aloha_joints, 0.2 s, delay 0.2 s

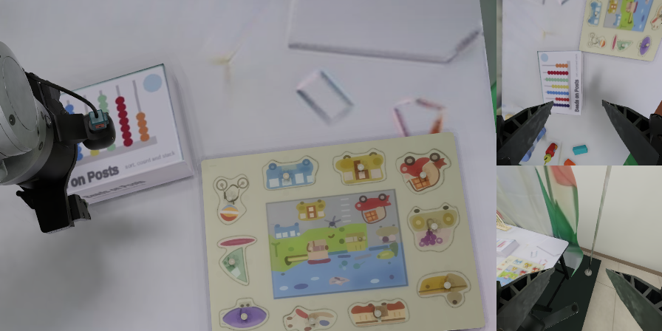R joints 11 34 -11 -120 66 33 31, 354 -396 328, 75 31 -58, 38 -92 0, 78. L joints -41 -31 67 -118 -52 46 -26, 350 282 161, 15 4 -99, -95 -29 -16, 77. Camera 154 6 858, 27 13 -95, 4 -99 -12
[-0.723, -0.537, 1.166, -2.059, -0.909, 0.804, -0.451, 0.99, 0.190, 0.587, -0.198, -2.092, 1.159, 0.568, 0.545, 1.00]

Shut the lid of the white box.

done
